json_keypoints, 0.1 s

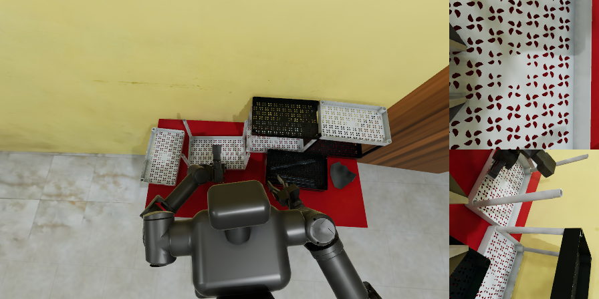R 199 -211 211, 81 35 -48, 39 -92 -1, 47. L 347 51 24, 38 -3 -93, -9 -100 0, 51. Camera 25 26 1290, 31 -2 -95, -9 -100 -1
{"right": {"points": [101.9, -252.3, 268.7, 185.8, -180.1, 211.6, 211.9, -241.5, 211.2]}, "left": {"points": [301.4, 54.6, 135.4, 343.4, 15.5, 24.2, 349.8, 85.9, 24.4]}}

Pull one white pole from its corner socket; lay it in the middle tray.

{"right": {"points": [95.8, -241.9, 259.2, 179.8, -169.0, 203.5, 206.0, -229.2, 202.9]}, "left": {"points": [287.5, 56.2, 135.3, 329.4, 17.2, 24.2, 335.7, 87.1, 24.2]}}
